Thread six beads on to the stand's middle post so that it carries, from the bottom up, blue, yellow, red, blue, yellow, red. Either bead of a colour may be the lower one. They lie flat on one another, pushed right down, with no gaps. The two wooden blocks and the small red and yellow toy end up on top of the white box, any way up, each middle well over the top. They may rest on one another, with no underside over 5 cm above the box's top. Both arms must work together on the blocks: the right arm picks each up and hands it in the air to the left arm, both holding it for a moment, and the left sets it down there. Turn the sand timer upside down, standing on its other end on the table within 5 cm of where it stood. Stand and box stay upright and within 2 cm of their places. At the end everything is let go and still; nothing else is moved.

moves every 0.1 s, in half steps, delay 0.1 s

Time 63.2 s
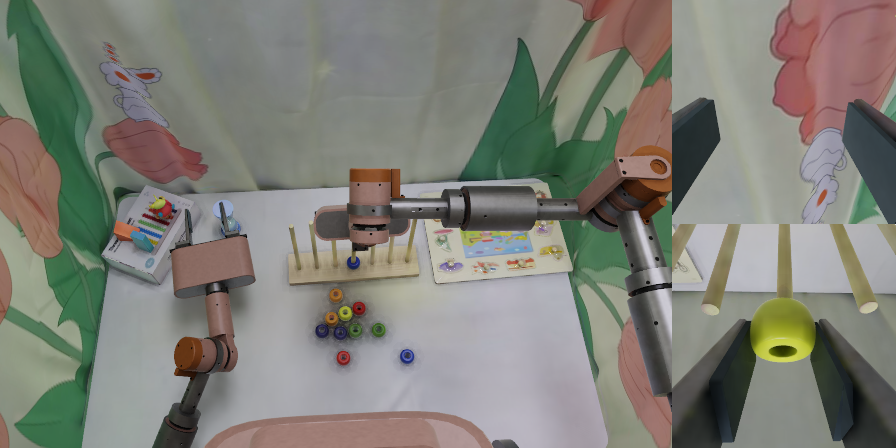C562 R504735378495582556400499493027e588672346 L432751390478500598402500478059e407780251

R500508504
R500510500
R500512500
R500514500
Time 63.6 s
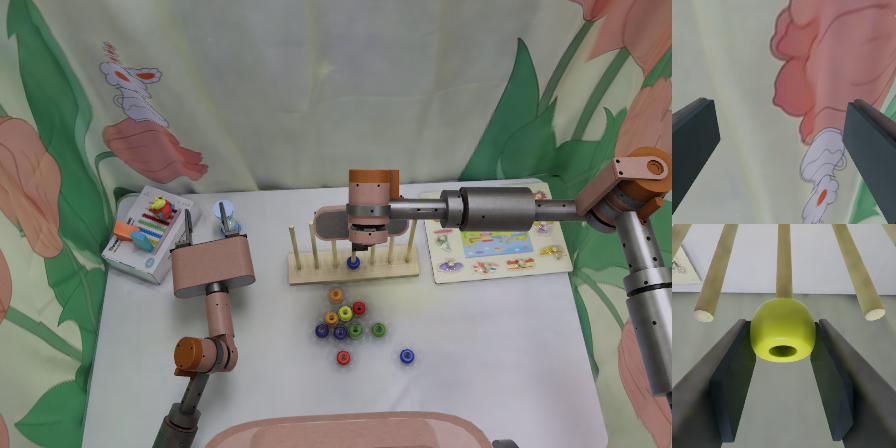C562 R504737378495582556400499493027e588673346 L432751390478500598402500478059e407780251

R500510500
hold
hold
hold
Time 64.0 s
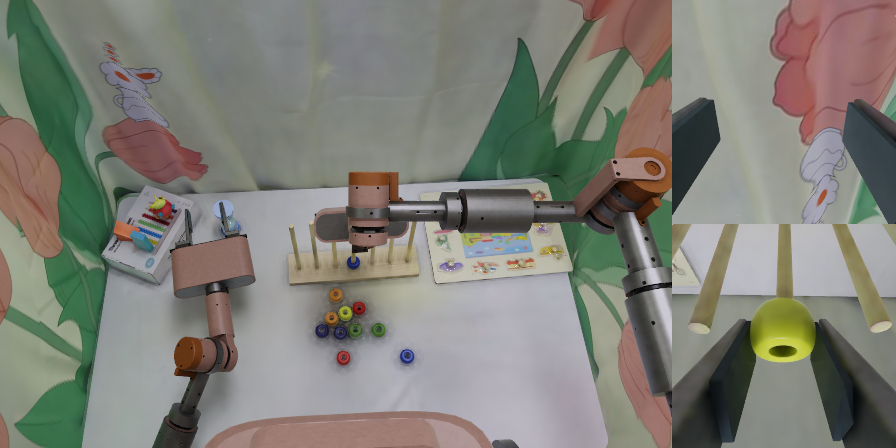C562 R504738378496582556400499493027e588675346 L432751390478500598402500478059e407780251

R500522500
R500546500
R500572498
R500588498
R500596498
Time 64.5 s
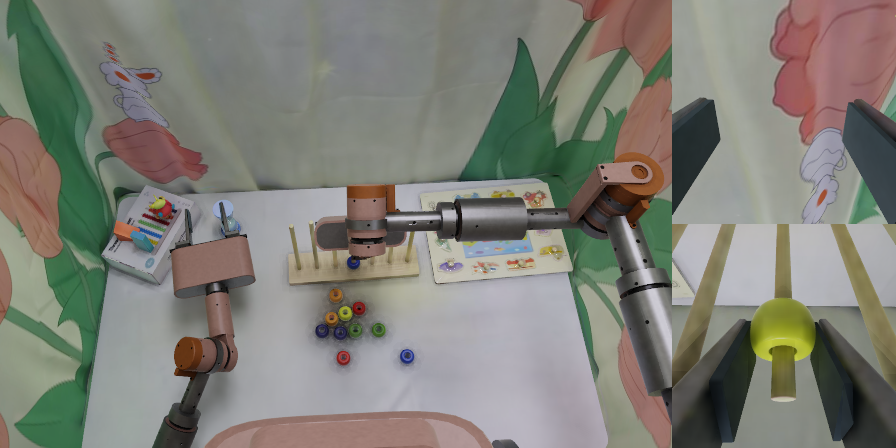C562 R503749379495582557400499493027e588680347 L432751390478500598402500478059e407780251

R502596500
R502596500
R502596498
R500590498
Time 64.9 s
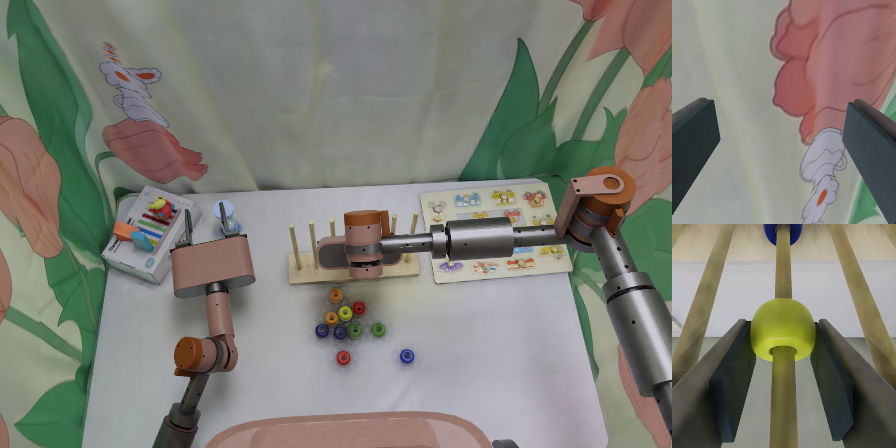C562 R503768379495582557400499493027e587691347 L432751390478500598402500478059e407780251

R500582498
R500560498
R500542498
R500520500500500500514
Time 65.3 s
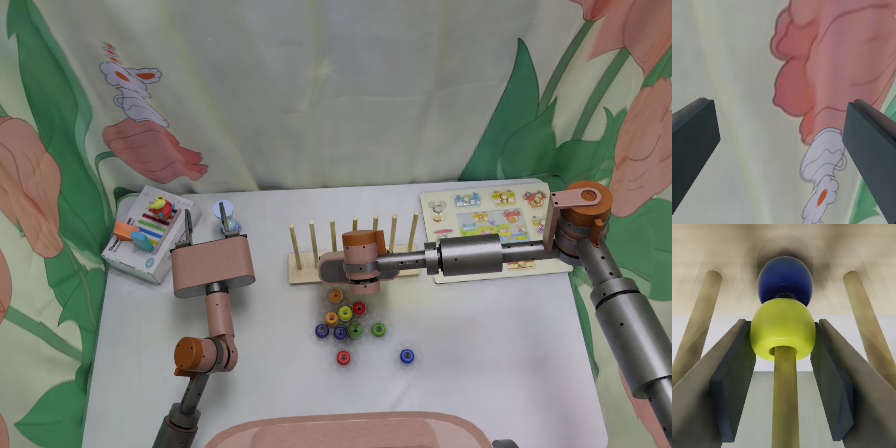C562 R503782378496582556400499493027e586699346 L432751390478500598402500478059e407780251

R500506500500500500506e502514498
Re502512498
hold
hold
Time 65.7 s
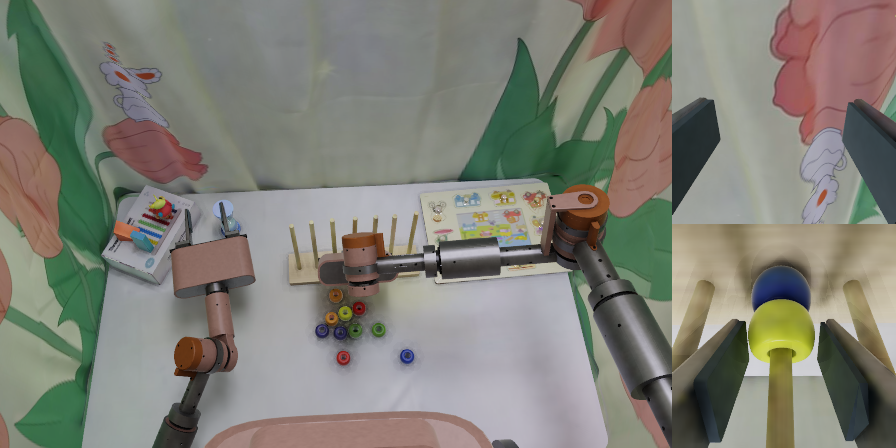C562 R503784379495582557400499493034e585702345 L432751390478500598402500478059e407780251

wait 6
R503498478
R504496458
R497496436500492500500
R495498424500488498500
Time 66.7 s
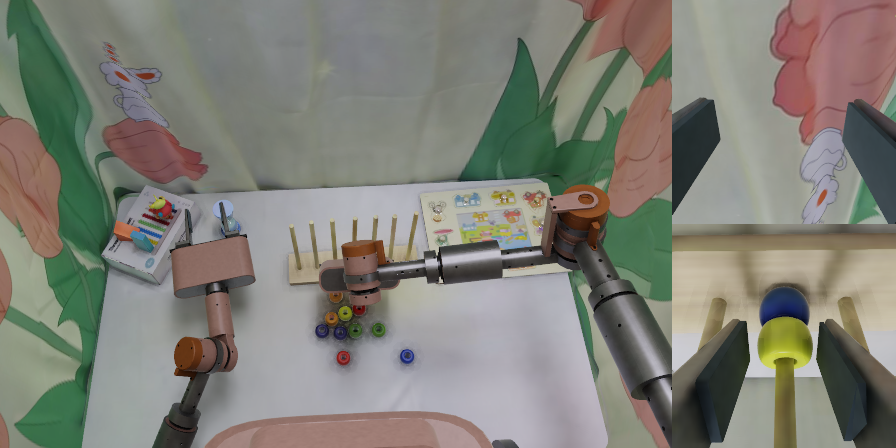C562 R503783373495582557400499493033e585702345 L432751390478500598402500478059e407780251

R488500403500478498500
R481500389500470500500e492518496
R479502383500468500506e488522493
R479502383500468500506
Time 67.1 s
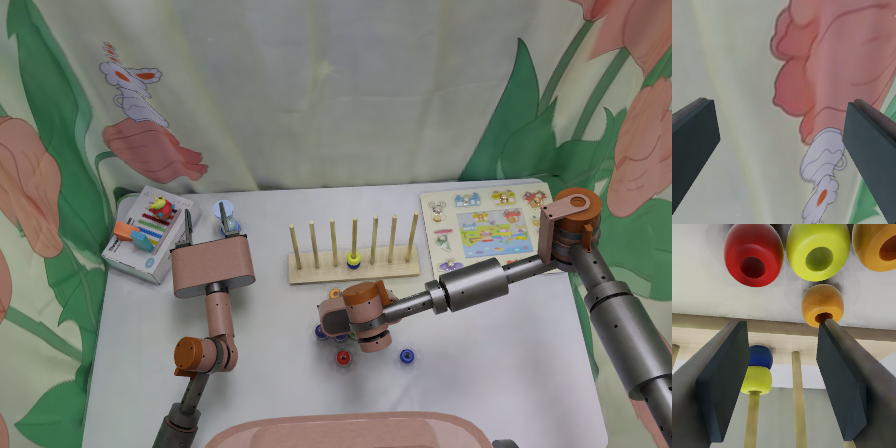C562 R500783350485582555403500474036e583704345 L432751390478500598402500478059e407780251

R481502391500470500500
R482502399500472500500
R487500425500480500500
R490500448500486500500e490532492
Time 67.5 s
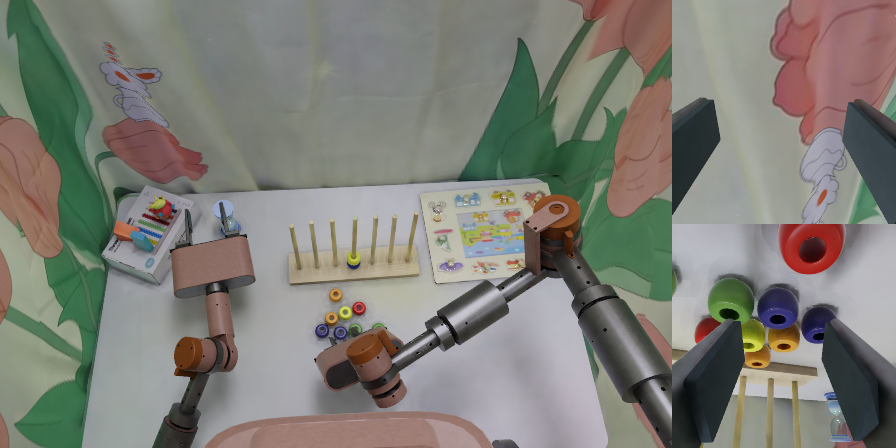C562 R497783332476582552409500458038e579706344 L432751390478500598402500478059e407780251

R495500476500494500500e502530494
R498502490
hold
hold
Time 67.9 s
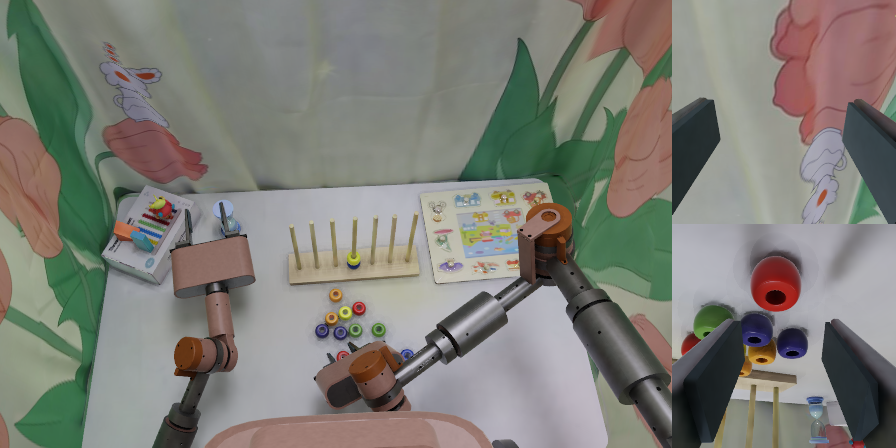C562 R496784327474582550411500454038e578711342 L432751390478500598402500478059e407780251

hold
R502518502
R506536506
R506544506
R502542502e519548489
R502524500e514538491
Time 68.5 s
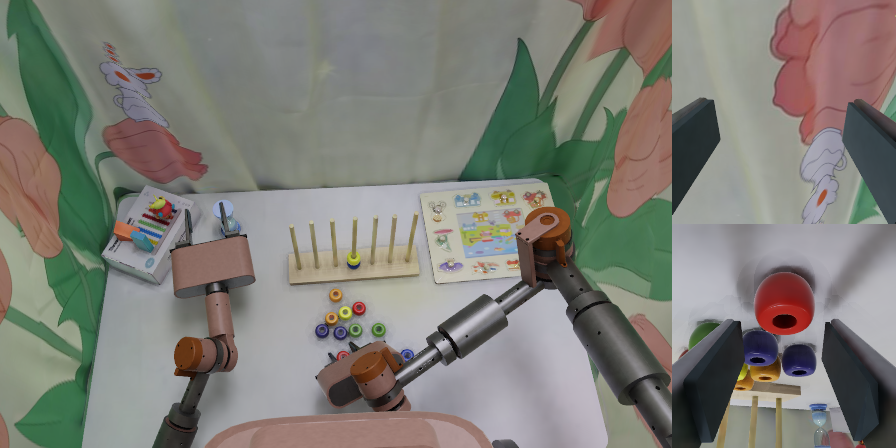C562 R497789328473582551411500453038e579713342 L432751390478500598402500478059e407780251

R502510496
hold
hold
hold
R500500500500500500461
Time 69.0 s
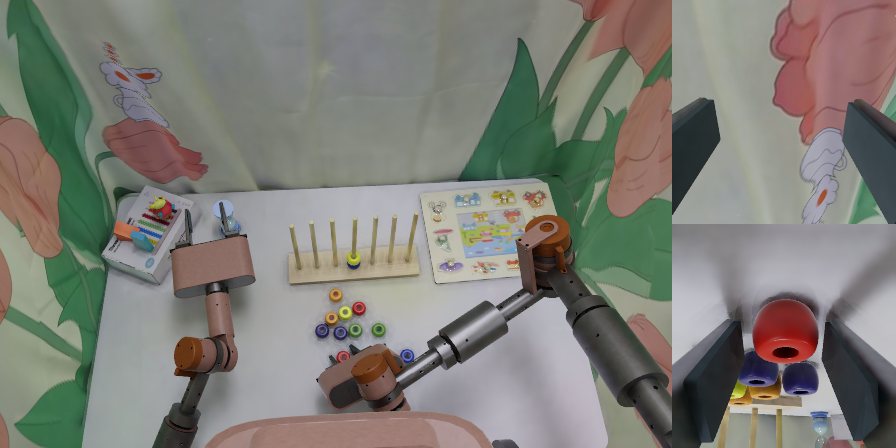C562 R497792328474582550411500454038e580718341 L432751390478500598402500478059e407780251

R500500500500500500461
R500500500500500500473
R500500500500500500473
R500500500500500500473
R500478500
R500454500
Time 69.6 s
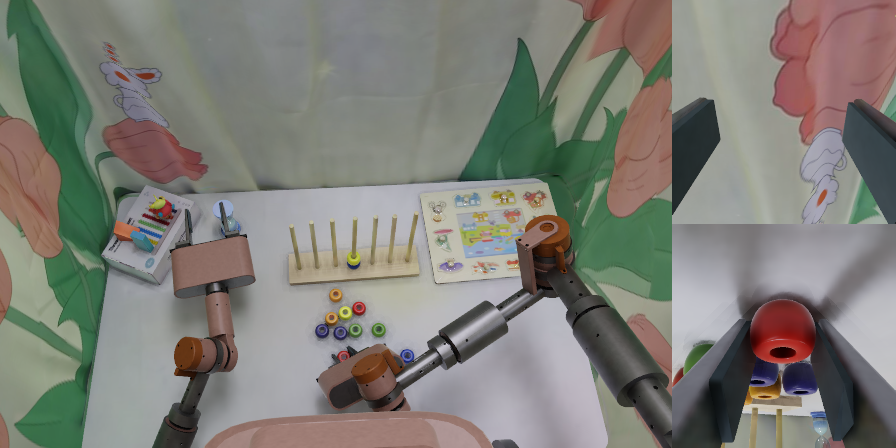C562 R497791328474582550411500454027e580717341 L432751390478500598402500478059e407780251

R503428516500504502490
R507416528500508502490e513464513
R512406555500514500490e519458515
R517406569500520500490
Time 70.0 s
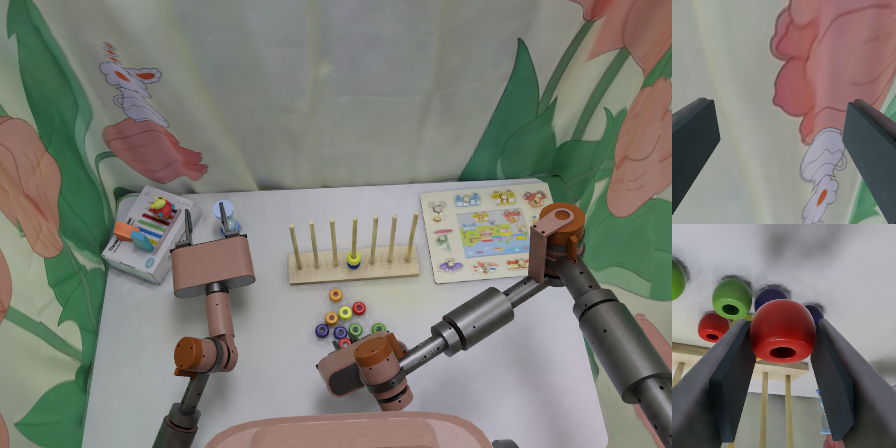C562 R498777332476583551409500457027e582710343 L432751390478500598402500478059e407780251

R519402579502524502490
R519402579500522502490
R519400579500522500490
R521400579500524500490
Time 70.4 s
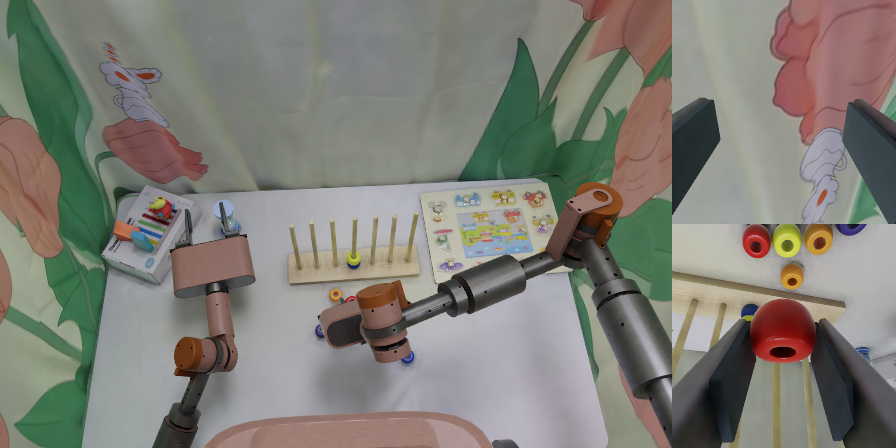C562 R502758347484583554404499472027e586699346 L432751390478500598402500478059e407780251

R519400579502524502490
R521402579502524502490e514424505
R515418573500520500490e508432500
R509432568500516500490
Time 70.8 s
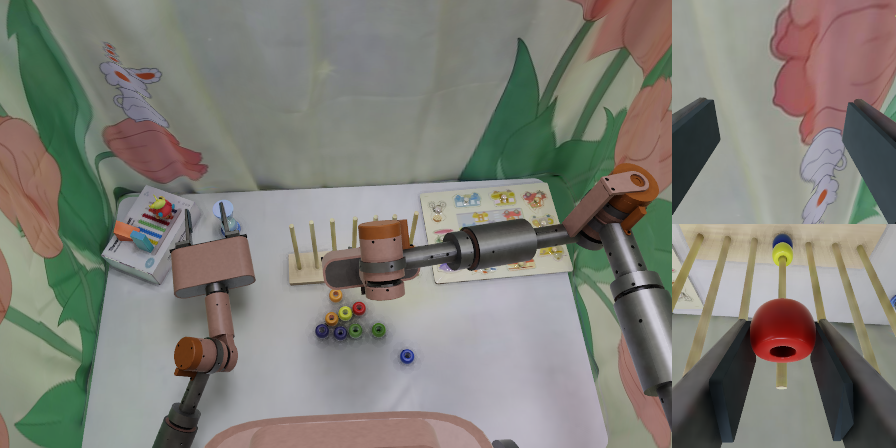C562 R506738363492582556401499488027e588687347 L432751390478500598402500478059e407780251

R495466560500508500490
R486492555
R486510539
R491520524
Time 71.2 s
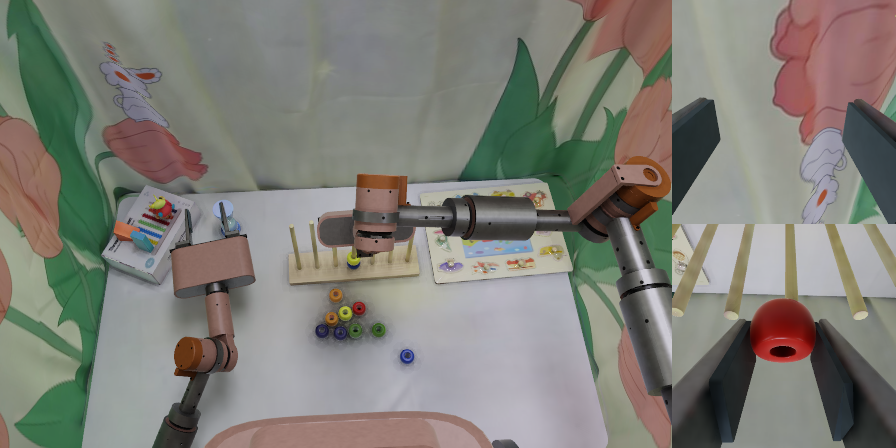C562 R505732375496582556400500493027e588682347 L432751390478500598402500478059e407780251

R496516510
R500506502
hold
hold
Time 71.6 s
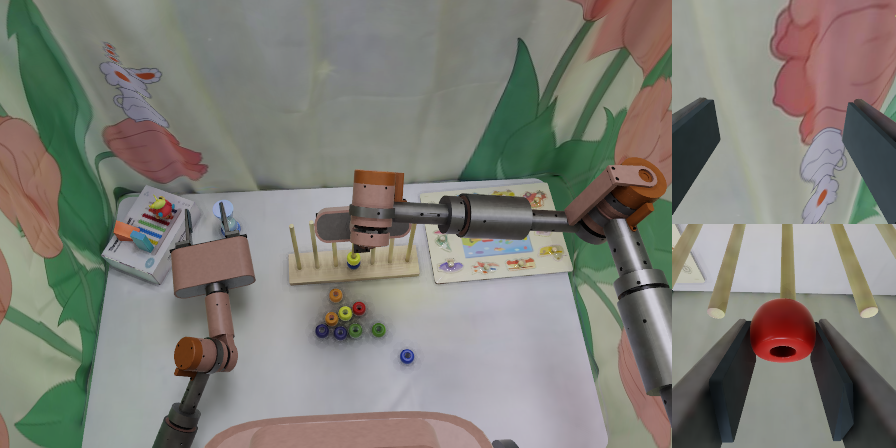C562 R504734377496582557400500493027e588683347 L432751390478500598402500478059e407780251

R498502504
R496504508
R498504508
R498504506
R498508502
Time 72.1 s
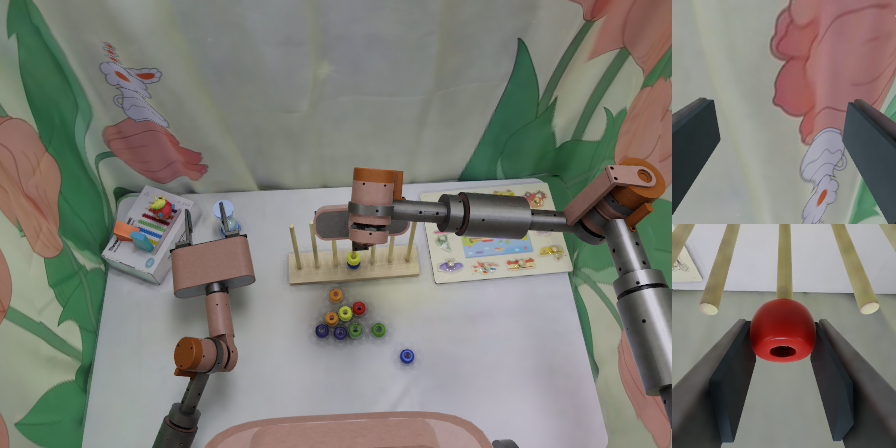C562 R504735378496582557400500493027e588683347 L432751390478500598402500478059e407780251

R500510500
R500512500
R500514500
R500508500
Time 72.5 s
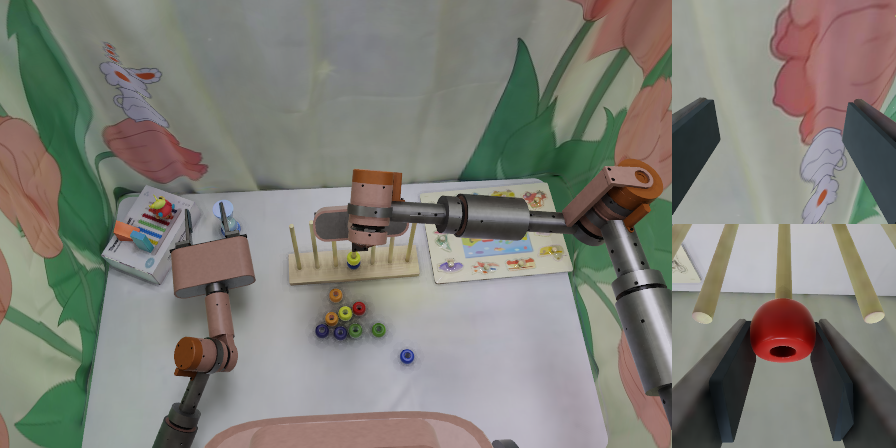C562 R504737378496582557400500493027e587684347 L432751390478500598402500478059e407780251

hold
hold
hold
R500520500
R500540500
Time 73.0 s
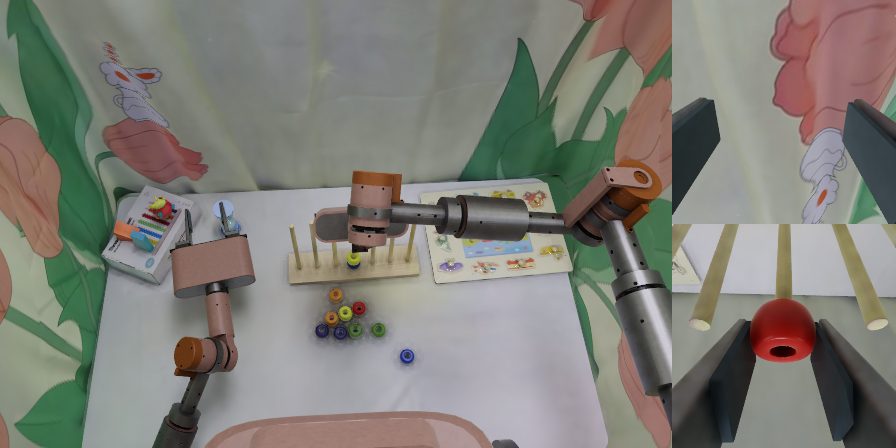C562 R504738378496582557400500493027e588686347 L432751390478500598402500478059e407780251

R500566500
R500580500
R502588498
R502586498
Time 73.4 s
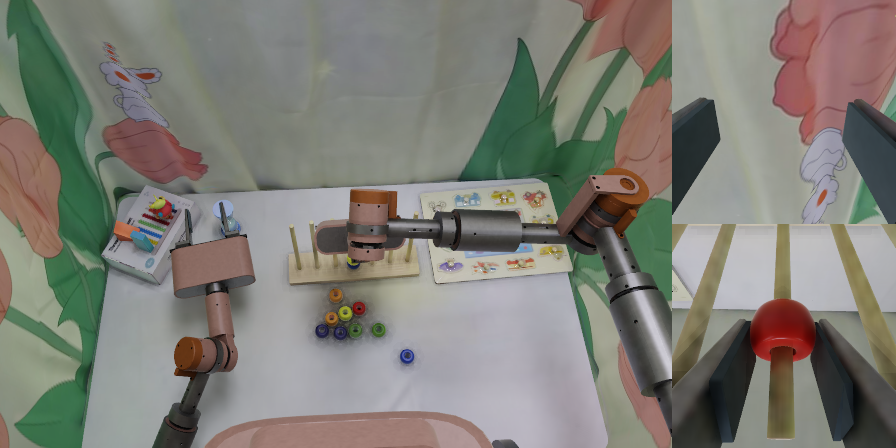C562 R503751379496582557400500493027e588693347 L432751390478500598402500478059e407780251

R500586500
R500586500
R500580498
R502572498
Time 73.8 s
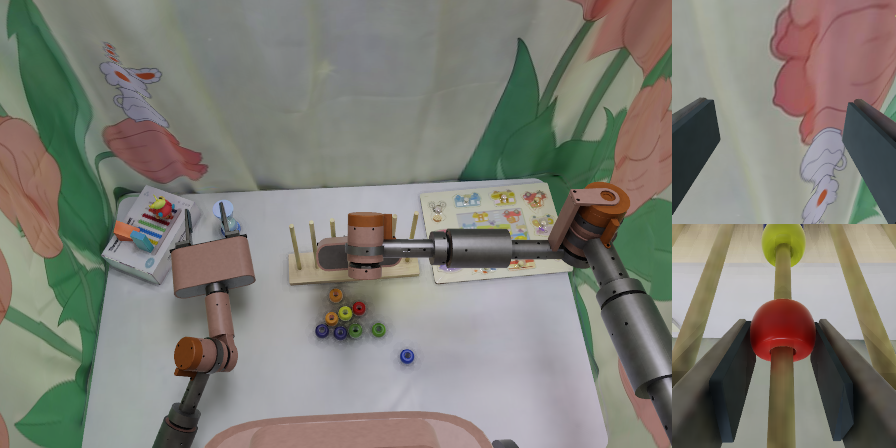C562 R503768379496582557400500493027e588702346 L432751390478500598402500478059e407780251

R500552498
R500536500
R500518500500500500514
R502506500500500500506
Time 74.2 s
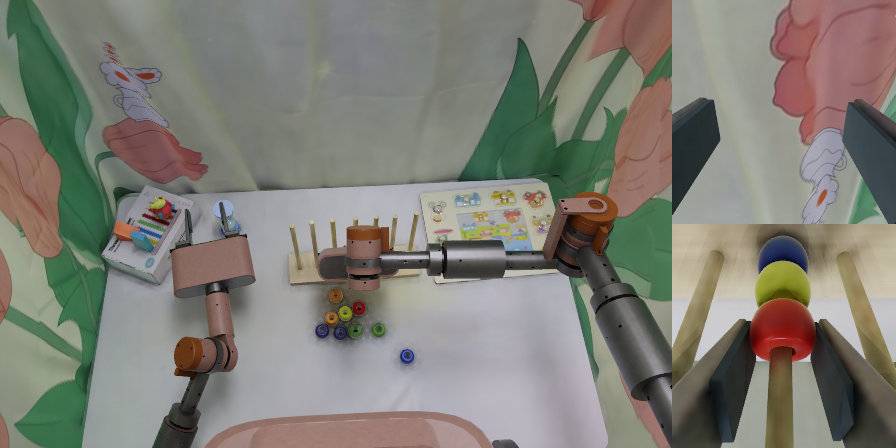C562 R503778379496582557400500493031e588707345 L432751390478500598402500478059e407780251

hold
hold
hold
hold
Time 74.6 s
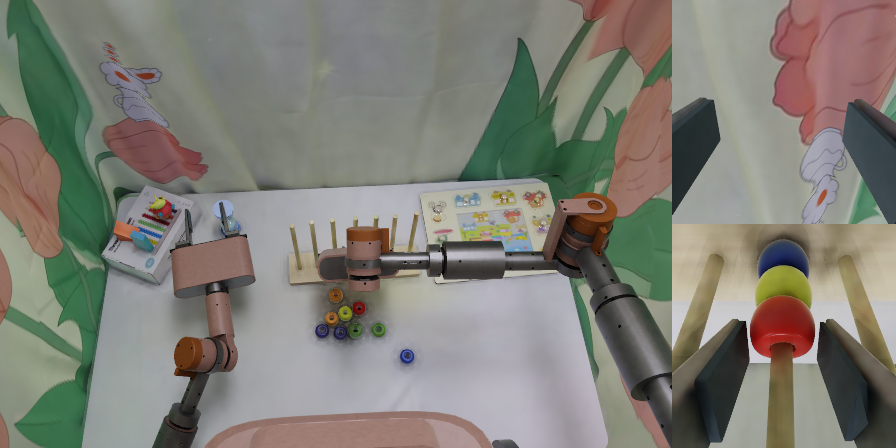C562 R503778379496582557400500493033e588708345 L432751390478500598402500478059e407780251

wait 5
R501500476
R502500454
R517504433500502500500
R530506421500506500500
R548508406500508500500
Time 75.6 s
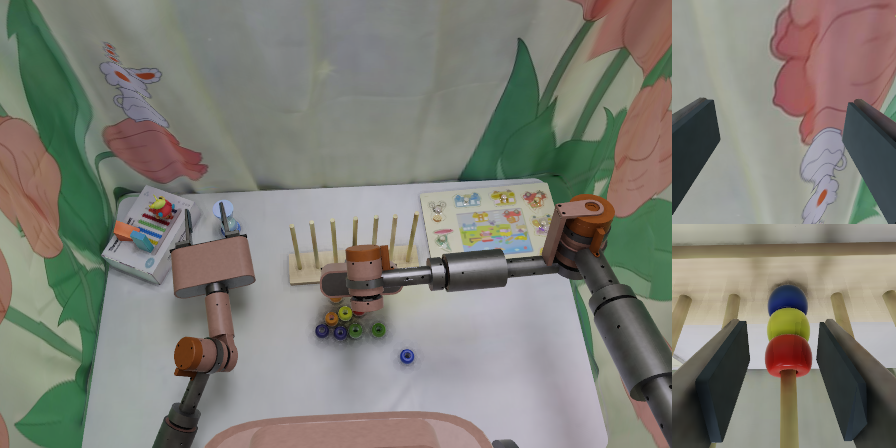C562 R506778369497582557400499495033e588709344 L432751390478500598402500478059e407780251

R561512397500512500500
R567514391500512498506
R567514391500510498506
R563512397498510498500
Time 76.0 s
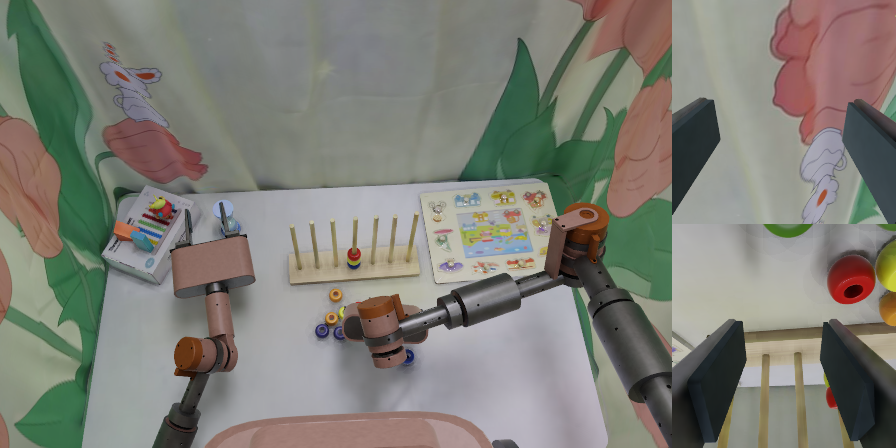C562 R518781348502582557400499506037e589714343 L432751390478500598402500478059e407780251

R558512402498510500500
R541510428500508500500
R528508449
R513502475
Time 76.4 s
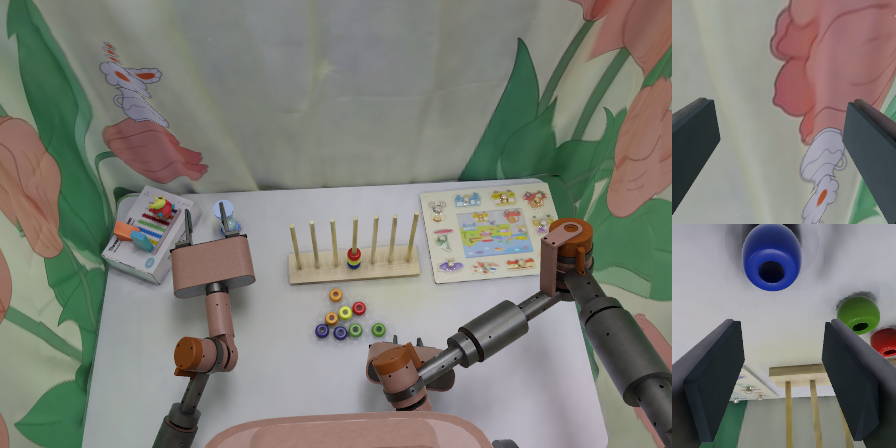C562 R529783331507582557401499513038e588721340 L432751390478500598402500478059e407780251

R504500490
hold
hold
R496520500
R494538500
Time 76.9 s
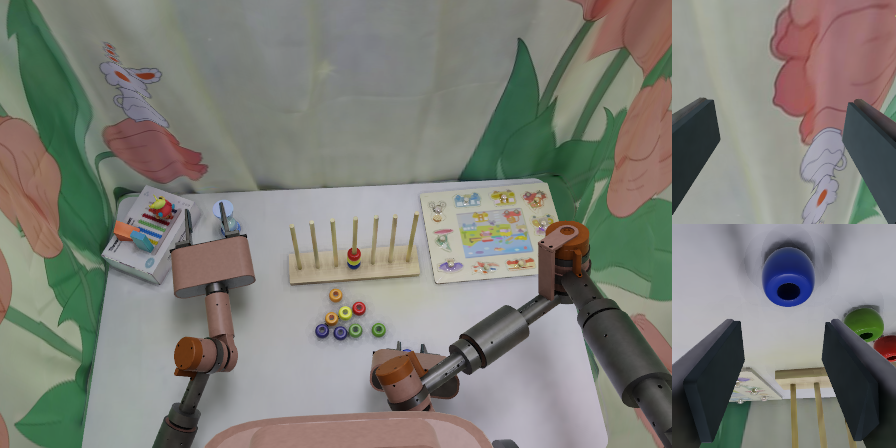C562 R530784329507582557401500512038e587723339 L432751390478500598402500478059e407780251

R498542498
R500540498
R500524498
R500508500
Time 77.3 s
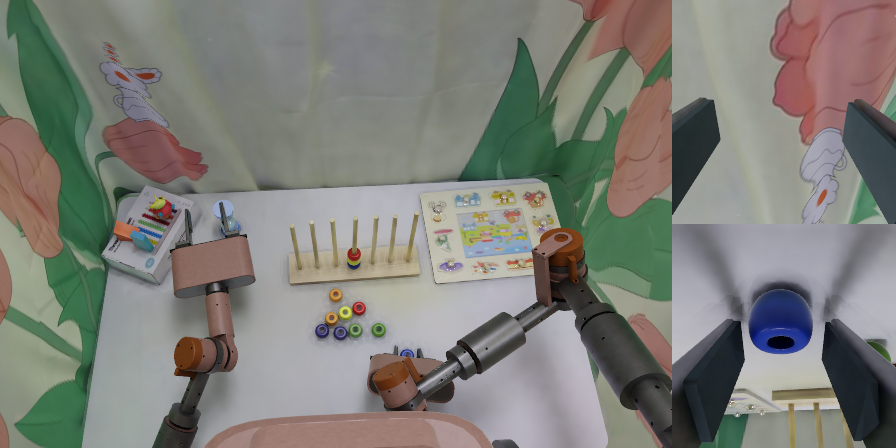C562 R529791328507582557401500512038e588726338 L432751390478500598402500478059e407780251

R500500500
hold
R500500500500502500461
R500500500500502500461
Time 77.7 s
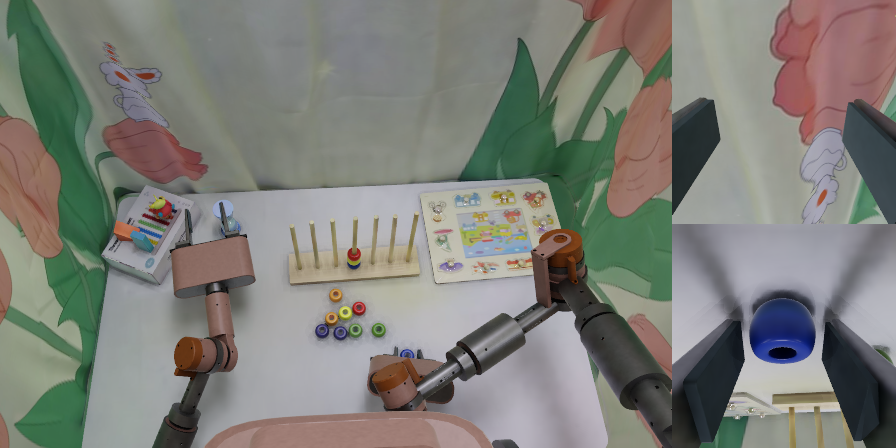C562 R529792328507582556401500512033e588727338 L432751390478500598402500478059e407780251

R500500500500500500473
R500500500500500500473
R500500500500500500473
R500476500
R500452500
R491428516
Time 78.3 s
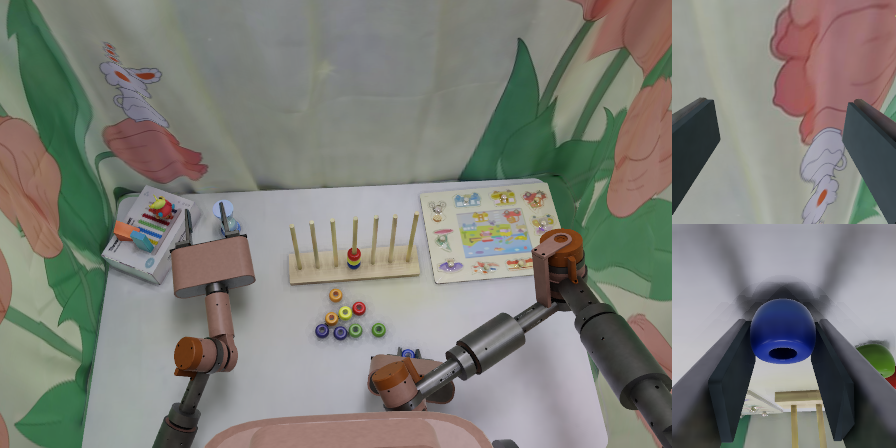C562 R530789328507582556401500513027e587725338 L432751390478500598402500478059e407780251

R483416529500496500490
R470408553500492502490
R461406568500490502490
R459402576502492502490
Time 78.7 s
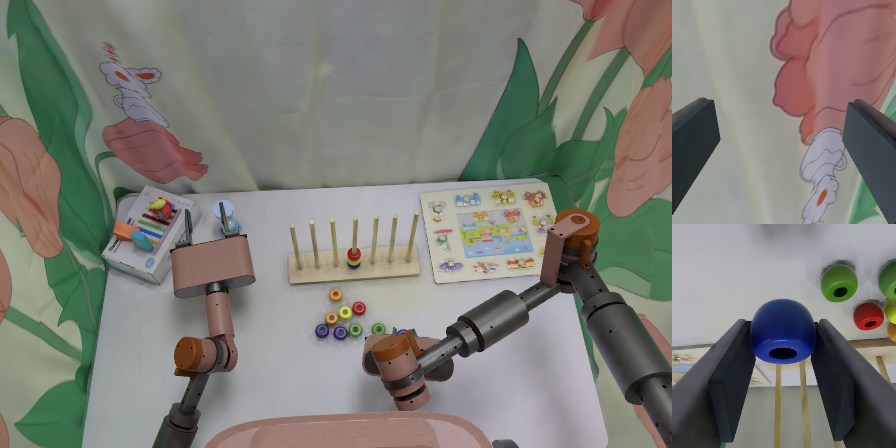C562 R525772335505583556400501508027e587715342 L432751390478500598402500478059e407780251

R459402576502492502490
R459402576502492502490e507408516
R458402578502492502490e507408512
R458400578502492502490
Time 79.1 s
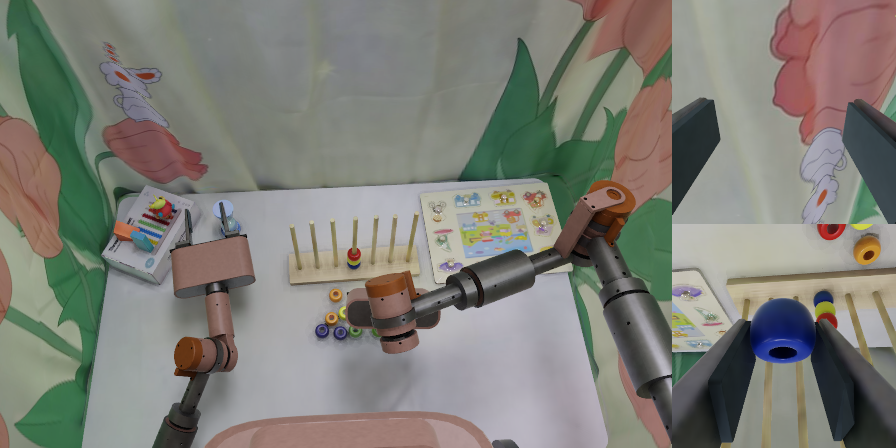C562 R517753350500583556400500500027e589698346 L432751390478500598402500478059e407780251

R461400576500492502490
R463416572500494502490
R465430569500496502490
R471462561
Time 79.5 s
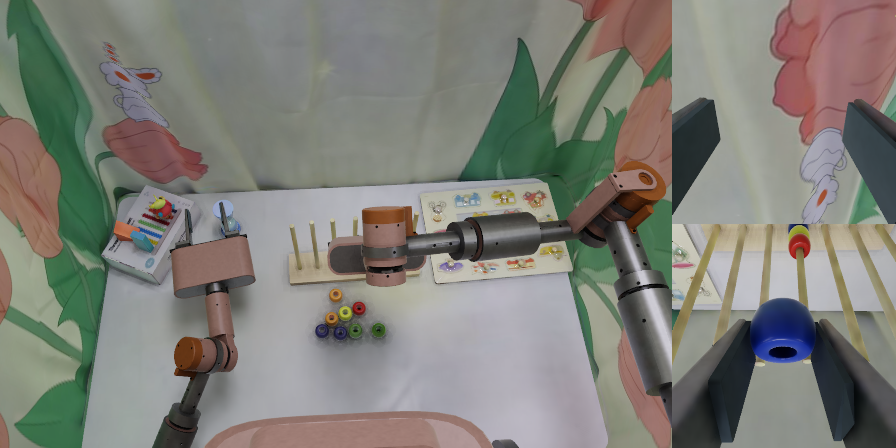C562 R509735366496582556400500494027e589686347 L432751390478500598402500478059e407780251

R477486557
R484508541e496490500
R489520528e498498500
R495514512
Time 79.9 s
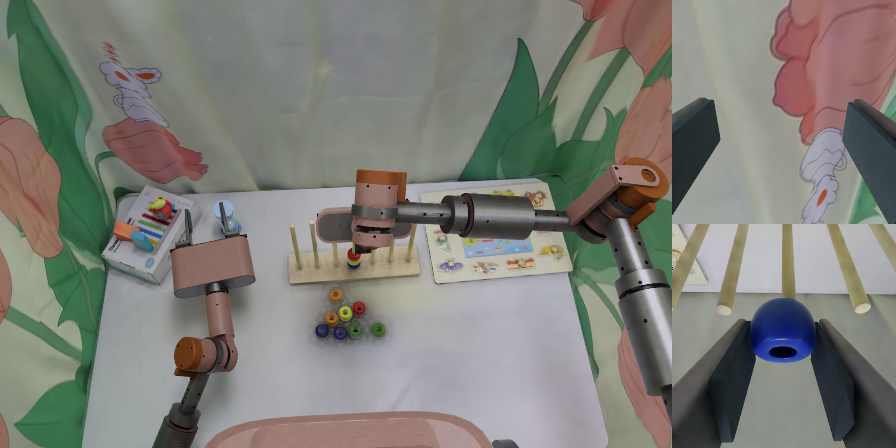C562 R505733376496583556400499493027e588683347 L432751390478500598402500478059e407780251

R498504502
hold
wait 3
R500504504
R500508508
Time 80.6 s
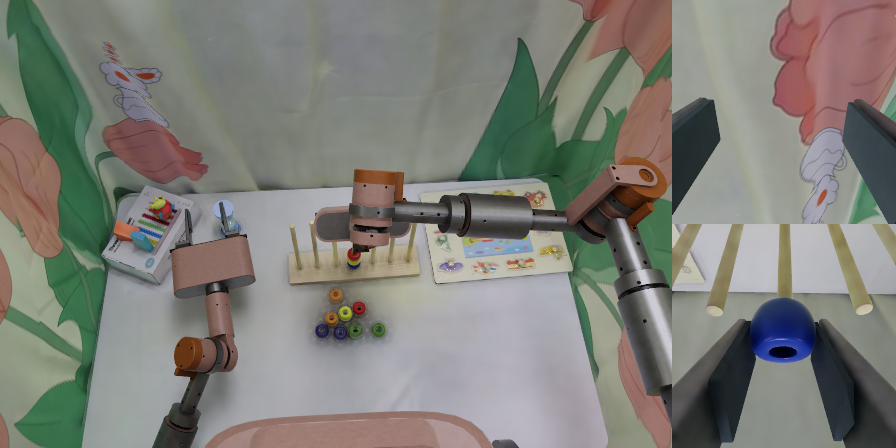C562 R504734377496582557400499493027e588683347 L432751390478500598402500478059e407780251

R500508508
R498506508
R498508504
R500510500
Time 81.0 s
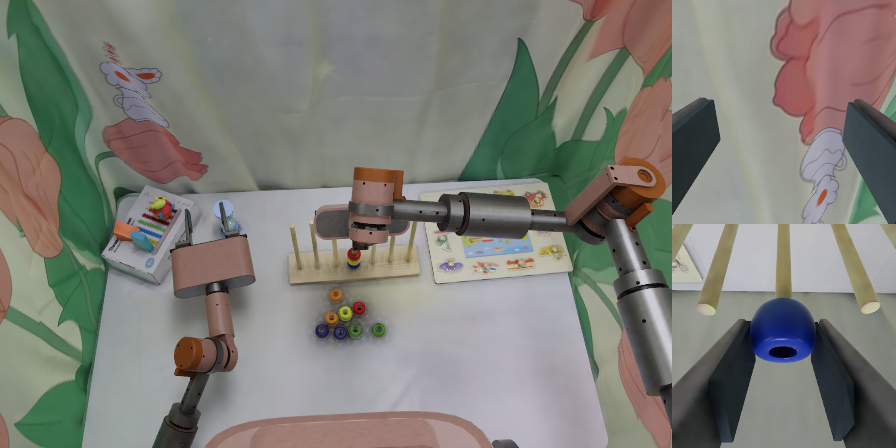C562 R504735378496582557400499493027e588684347 L432751390478500598402500478059e407780251

R500514500
R500514500
R500508500
hold
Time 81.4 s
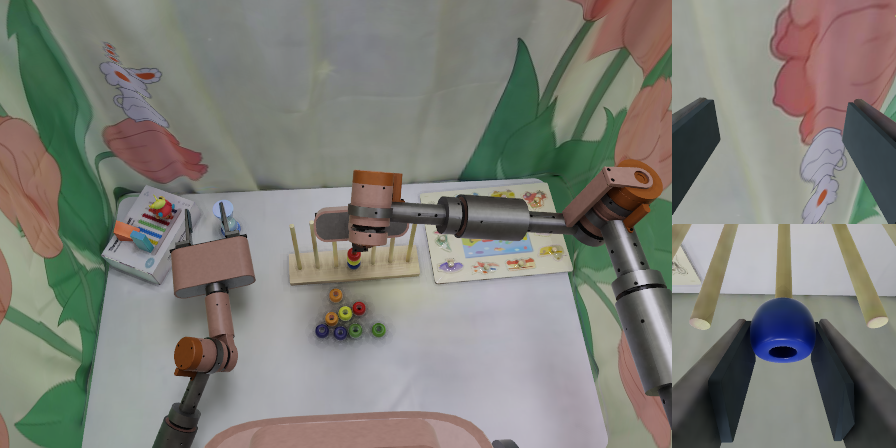C562 R504738378496582557400500493027e588685347 L432751390478500598402500478059e407780251

hold
hold
R500524500
R500546500
R502572498
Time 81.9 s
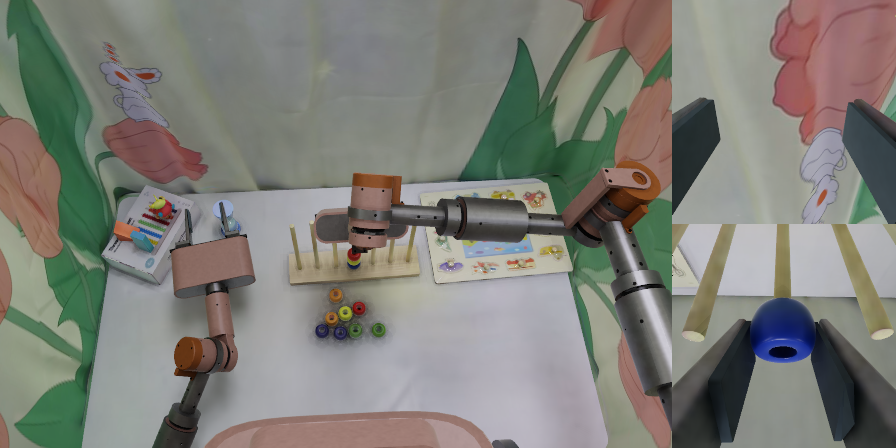C562 R504741379496582557400499494027e588687347 L432751390478500598402500478059e407780251

R500588500
R500594500
R500594498
R502588498
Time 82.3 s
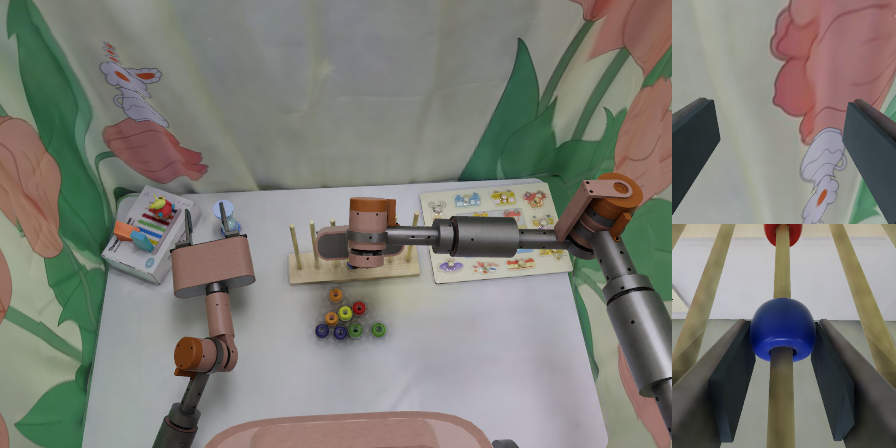C562 R503758379496582557400499493027e588696346 L432751390478500598402500478059e407780251

R500582498
R500560500
R500540500
R500518500500500500514
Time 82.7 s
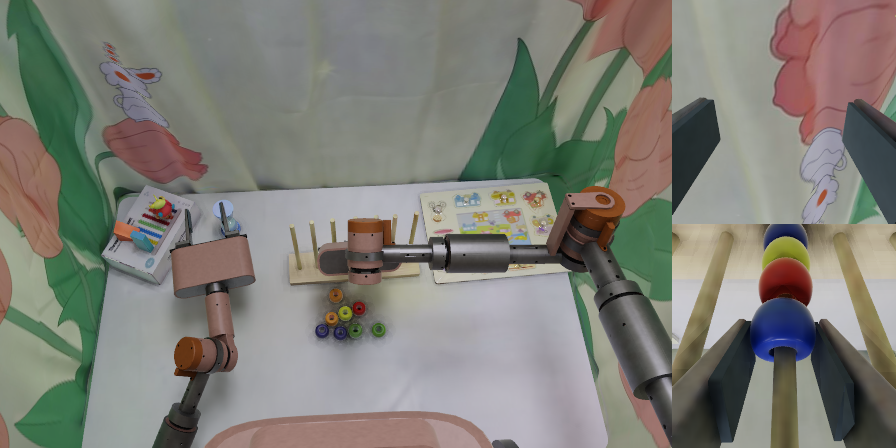C562 R504772379496582556400500493027e588704345 L432751390478500598402500478059e407780251

R500506500500500500506
hold
hold
hold
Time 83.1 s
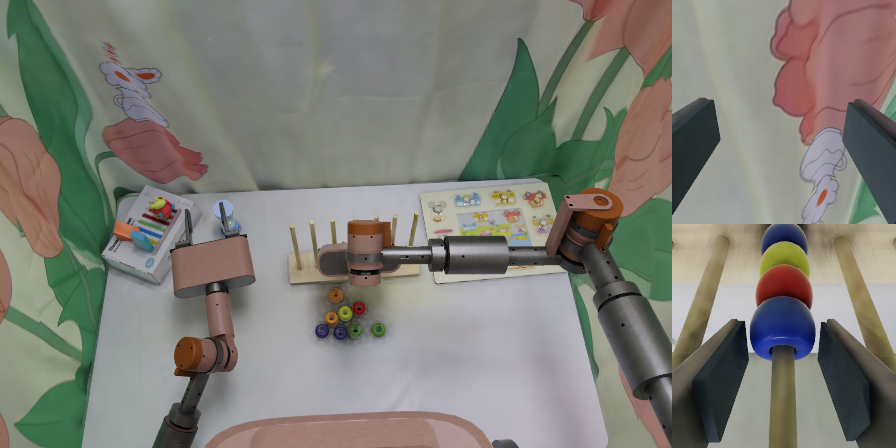C562 R503773379496582557400500493034e588705345 L432751390478500598402500478059e407780251

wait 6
R503500480
R504500460
R499506442
R493510434
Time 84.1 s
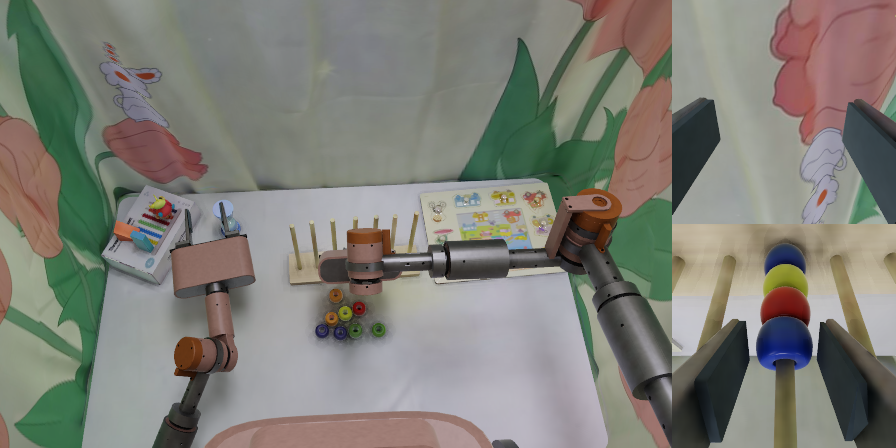C562 R504773374496582557400499494033e587706345 L432751390478500598402500478059e407780251

R488512445
R490512460
R495508480
R498504492
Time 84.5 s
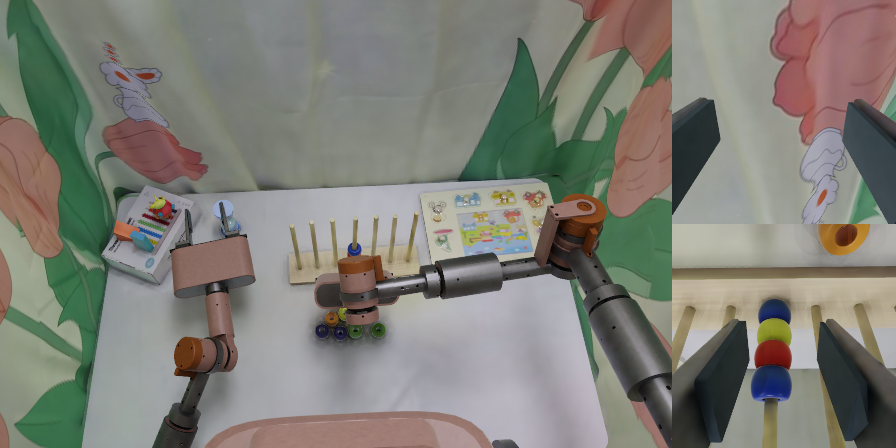C562 R502776363495582556400499493033e584708344 L432751390478500598402500478059e407780251

hold
hold
R496500502502498500500e500498500
R488500503502494502500e498492502
R478500505504488504500e498486504
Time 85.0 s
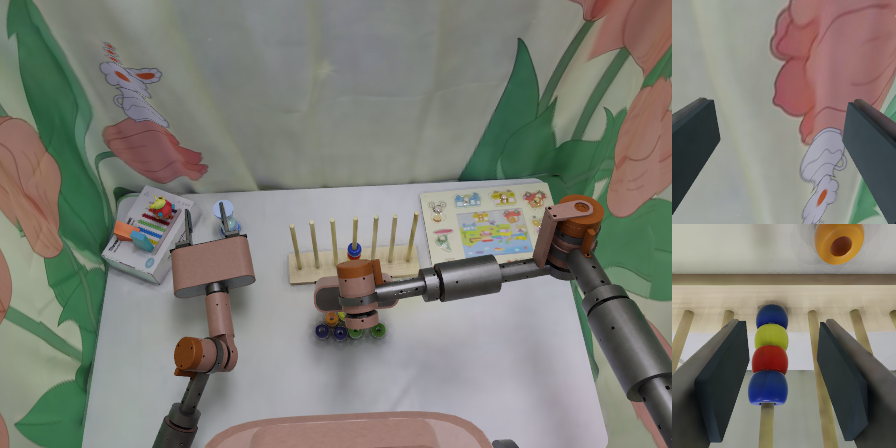C562 R501777363494582557400499491033e584707344 L432751390478500598402500478059e407780251

R468500507506484504500e496478504
R458500508508478504500e494472506
R450498508510472506500e494464506
R446500506512468507500e494458506
